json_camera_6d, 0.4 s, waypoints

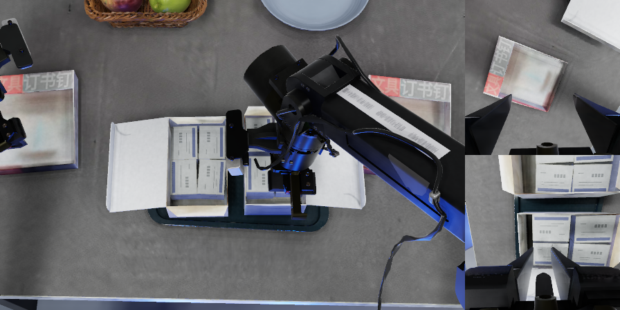R 70 30 829, -11 41 90, -1 -91 41, 23. L -307 -52 820, 15 31 94, 44 83 -35, 87. Camera 858, 0 -37 -93
{"right": {"position": [0.070, 0.030, 0.829], "rotation": [-0.994, -0.032, -0.103, -0.014, -0.911, 0.413], "gripper": 0.023}, "left": {"position": [-0.307, -0.052, 0.820], "rotation": [0.883, -0.468, 0.011, 0.443, 0.827, -0.345], "gripper": 0.087}}

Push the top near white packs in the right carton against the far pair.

{"right": {"position": [0.061, 0.052, 0.830], "rotation": [-1.000, -0.013, -0.026, -0.001, -0.881, 0.473], "gripper": 0.000}, "left": {"position": [-0.307, -0.052, 0.820], "rotation": [0.883, -0.469, 0.012, 0.444, 0.827, -0.345], "gripper": 0.088}}
